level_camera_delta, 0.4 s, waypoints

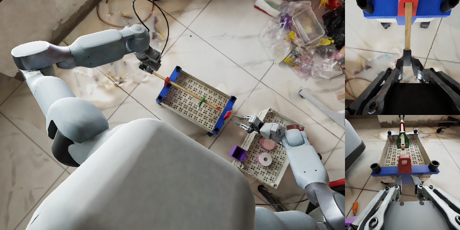R 322 1029 152, -71 57 42, 50 -1 86, 25. L -125 1000 406, 3 100 -2, -50 0 -86, 20. Camera 1181, 0 99 16, 100 0 0

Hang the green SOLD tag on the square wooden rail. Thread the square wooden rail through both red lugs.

R494501502500500500499 L506498497501500501480
